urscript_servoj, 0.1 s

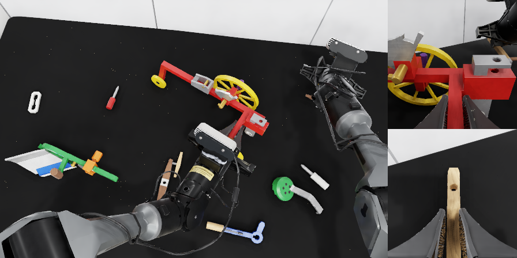R joints 8 127 -92 -49 29 68, 568 -299 38, 65 -26 -71, -37 -93 0, 11. L joints -57 116 -62 -44 -43 30, 383 -72 99, 86 -44 -26, -46 -89 0, 12. Camera 103 -8 800, 36 3 -93, 9 -100 0
servoj([0.1359, 2.2097, -1.6099, -0.8625, 0.5042, 1.1850]) # right
rq_move(226) # right
servoj([-0.9933, 2.0246, -1.0864, -0.7659, -0.7511, 0.5154]) # left
rq_move(224) # left

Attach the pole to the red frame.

servoj([0.1163, 2.0355, -1.4282, -0.7283, 0.3792, 0.9297]) # right
rq_move(255) # right
rq_move(255) # left
